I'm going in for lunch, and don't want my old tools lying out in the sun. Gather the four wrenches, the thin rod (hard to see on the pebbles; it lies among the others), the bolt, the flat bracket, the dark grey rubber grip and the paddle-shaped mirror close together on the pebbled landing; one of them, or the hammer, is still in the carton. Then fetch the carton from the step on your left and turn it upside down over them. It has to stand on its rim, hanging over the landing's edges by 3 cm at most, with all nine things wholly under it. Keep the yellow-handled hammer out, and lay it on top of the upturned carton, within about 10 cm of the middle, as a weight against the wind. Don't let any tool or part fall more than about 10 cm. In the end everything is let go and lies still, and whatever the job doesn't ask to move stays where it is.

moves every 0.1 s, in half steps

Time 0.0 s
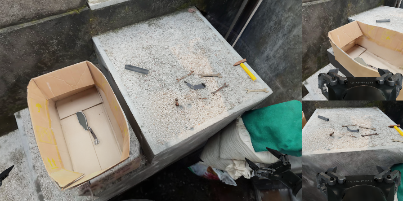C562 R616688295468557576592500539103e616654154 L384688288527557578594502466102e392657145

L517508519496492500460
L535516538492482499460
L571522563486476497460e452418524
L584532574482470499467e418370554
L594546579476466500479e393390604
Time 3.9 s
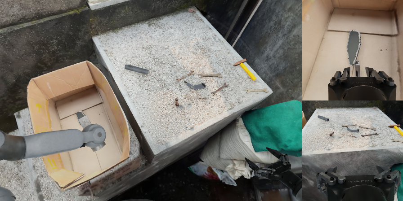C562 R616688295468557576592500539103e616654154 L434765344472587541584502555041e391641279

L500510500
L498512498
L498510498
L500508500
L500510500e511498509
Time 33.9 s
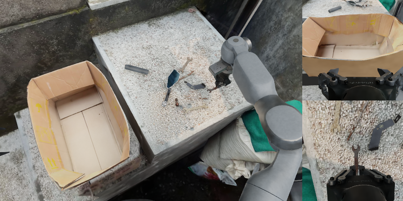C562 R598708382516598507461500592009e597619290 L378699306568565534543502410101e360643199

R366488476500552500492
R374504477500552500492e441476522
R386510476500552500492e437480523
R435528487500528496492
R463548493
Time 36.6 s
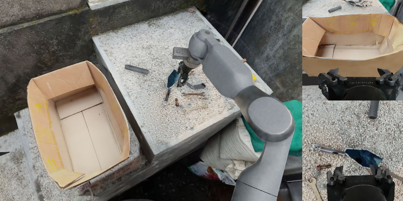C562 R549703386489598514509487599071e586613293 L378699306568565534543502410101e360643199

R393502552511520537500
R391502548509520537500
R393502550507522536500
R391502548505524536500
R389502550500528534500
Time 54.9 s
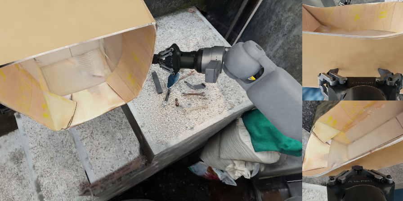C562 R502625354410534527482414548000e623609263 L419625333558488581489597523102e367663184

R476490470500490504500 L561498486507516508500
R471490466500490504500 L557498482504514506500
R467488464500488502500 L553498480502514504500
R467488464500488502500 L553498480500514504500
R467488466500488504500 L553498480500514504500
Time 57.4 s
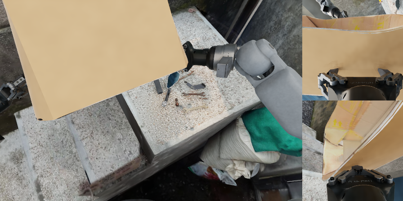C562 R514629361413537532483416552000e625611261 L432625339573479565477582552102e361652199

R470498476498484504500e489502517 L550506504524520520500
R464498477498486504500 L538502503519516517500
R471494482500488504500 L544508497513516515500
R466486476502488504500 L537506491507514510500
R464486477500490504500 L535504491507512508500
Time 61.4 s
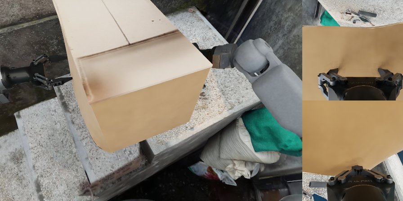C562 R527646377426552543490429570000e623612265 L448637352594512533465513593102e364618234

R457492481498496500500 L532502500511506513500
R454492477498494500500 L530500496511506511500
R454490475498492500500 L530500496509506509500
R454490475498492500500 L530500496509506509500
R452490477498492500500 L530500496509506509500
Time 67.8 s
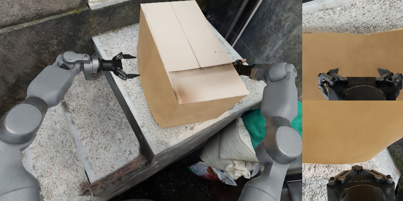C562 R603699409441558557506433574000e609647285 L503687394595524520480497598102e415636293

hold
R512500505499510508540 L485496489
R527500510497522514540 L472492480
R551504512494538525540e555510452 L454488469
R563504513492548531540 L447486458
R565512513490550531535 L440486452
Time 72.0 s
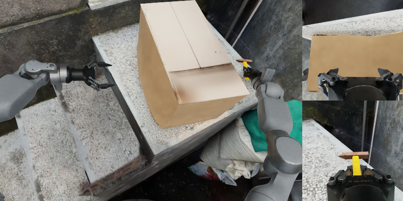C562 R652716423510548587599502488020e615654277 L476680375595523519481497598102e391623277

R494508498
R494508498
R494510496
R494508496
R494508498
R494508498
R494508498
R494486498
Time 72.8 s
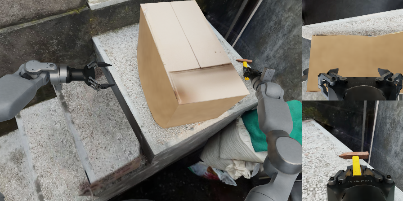C562 R652716422510549587599502488020e616653277 L476680375595523519481497598102e391623277

R494462500500500500490
R482430499502498500490
R474410498502496500490
R478436500e521456484
R488474503e504476498
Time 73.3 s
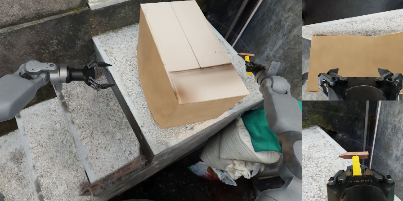C562 R648704422508549587599502489020e622645273 L476680375595523519481497598102e391623277

hold
R500496502
R498492502
R498492502
R498492502
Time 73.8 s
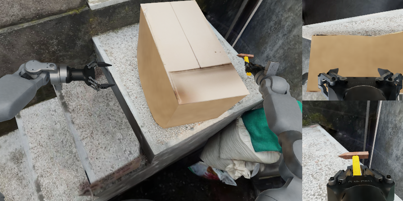C562 R648704421508549587599502490020e622645273 L476680375595523519481497598102e391623277

R502492502
R502492502
R502494502
R502496502
R502496502
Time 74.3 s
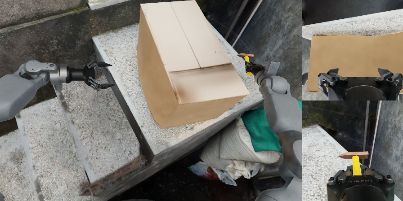C562 R648704422508549587599502489020e622645273 L476680375595523519481497598102e391623277

R500496502
R500496502
R500496502
hold
R498496502
R498496502
R498470500
R496442500
R484402499502496500490
R470382494
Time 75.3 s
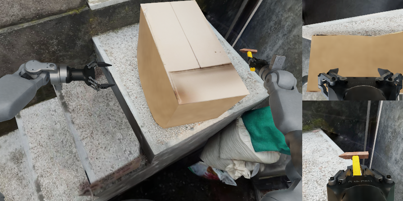C562 R646691421508549587600502490020e624639270 L476680375595523519481497598102e391623277

R451374491502492500490
R435378491502488500490e516442475
R433380489502488500490e510442477
R437384487500488500490
R435386487500490500490
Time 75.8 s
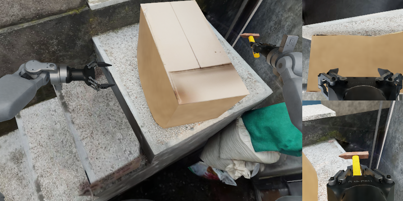C562 R633665418501550587600502498020e627627265 L476680375595523519481497598102e391623277

R431384487502490500490
R415392484502488500490
R408404481502488500490
R392424478500482500490e495452488
R382438476500478500490e493450488
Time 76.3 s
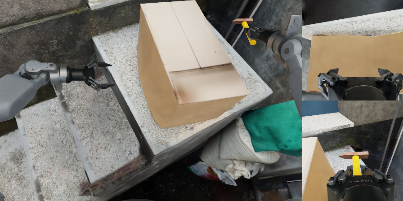C562 R610640413490549586599502511020e627617262 L476680375595523519481497598102e391623277

R378462475500478498490
R374482471500478500490
R369496469500478500490
R367494469500478500490e488466497
R368494471500478500490e482458501
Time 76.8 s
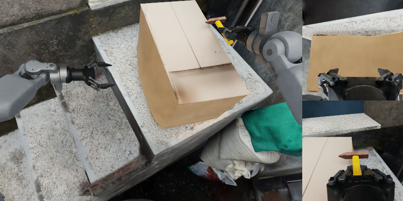C562 R579636407474550583596503529020e625611261 L476680375595523519481497598102e391623277

R372496471500478496490
R374502471500478498490
R370502471500478500490
R394508476500482500490e477468510
R420518482500488500490e478466508
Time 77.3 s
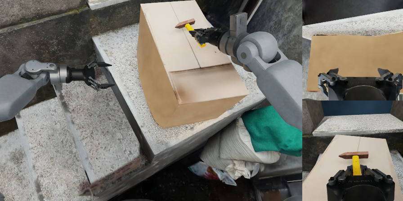C562 R549637400460550577589503545020e621605264 L476680375595523519481497598102e391623277

R467530490
R490536497
R500534500
R504530500e496490498
R502516500500500500531e494486496
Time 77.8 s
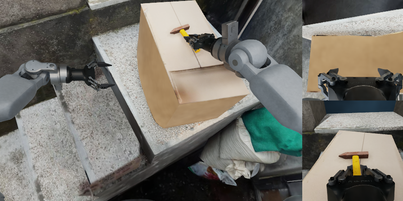C562 R547644400459549577589502546021e620603264 L476680375595523519481497598102e391623277

R500508498500500498531
R500506498500500498527
R500506498498500498510
R500506498
R500506498
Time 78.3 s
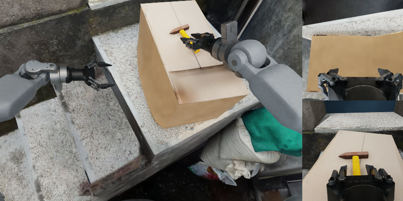C562 R547644400459549577589502546049e619602264 L476680375595523519481497598102e391623277

R502508498
R502508498
R502506500
R500504500
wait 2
R502472500
R502442500
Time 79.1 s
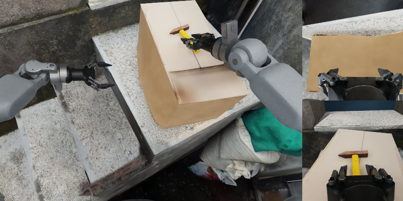C562 R547642399460551576589502546049e619601263 L476680375595523519481497598102e391623277

R529420486502500502540
R558420470504500502540
R589448459502502502540e533482431
R597476453500500500523e535486425
R603490450500500498511
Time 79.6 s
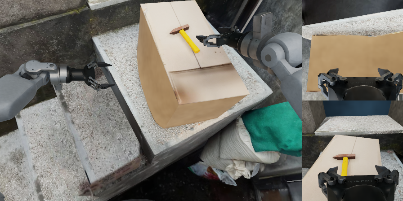C562 R561629392459550576589502546098e624597252 L476680375595523519481497598102e391623277

R603492448
R599490449
R599490449e531514432
R587490456e520504438
R579488462
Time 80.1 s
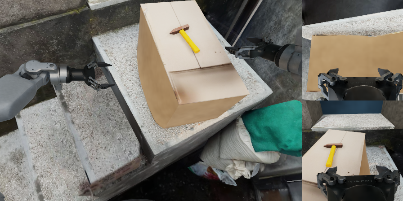C562 R587628378459551576588501547101e633602235 L476680375595523519481497598102e391623277

R545492481
R518496495
hold
hold
hold
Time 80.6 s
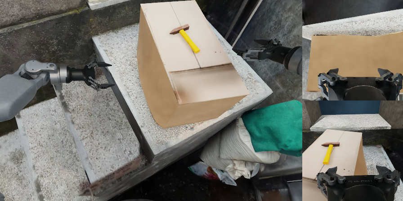C562 R591627376459550576589502546101e634604233 L476680375595523519481497598102e391623277

hold
hold
hold
hold
hold
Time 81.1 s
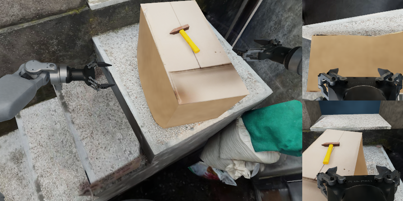C562 R591627376459550576589502546101e634604233 L476680375595523519481497598102e391623277

hold
hold
hold
hold
hold
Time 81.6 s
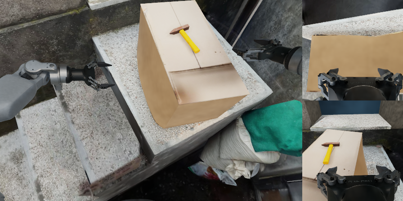C562 R591627376459550576589502546101e634604233 L476680375595523519481497598102e391623277

done
